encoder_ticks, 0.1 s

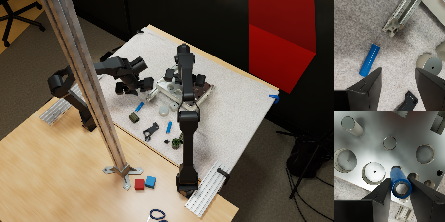R joints 36 127 127 -78 5 16, 392 -18 136, 22 5 -97, 33 -94 2, 15. L joints -30 74 58 -55 3 -63, 235 141 119, 26 -20 -94, 49 -81 31, 34. Camera -339 -418 1217, 44 30 -85, 57 -82 0
2456,3497,3492,1165,2102,2230,15,1709,2888,2705,1423,2081,1336,34

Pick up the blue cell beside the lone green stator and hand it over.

2449,3496,3482,1181,2093,2219,0,1703,2976,2745,1371,2055,1487,34
